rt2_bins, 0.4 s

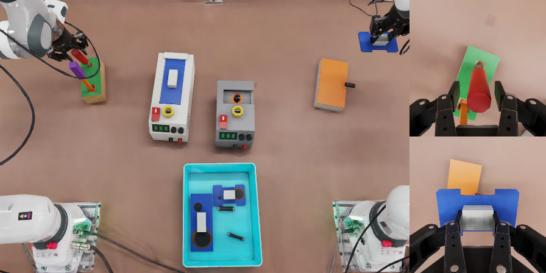R 540 -520 282, 0 -1 -100, -4 -100 1, 41. L 582 496 158, 15 -3 -99, 49 -86 11, 50. Camera -38 27 1054, 32 1 -95, -1 -100 -1

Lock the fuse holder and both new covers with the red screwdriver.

0 128 128 128 128 128 128 252 128 128 128 129 128 128 254
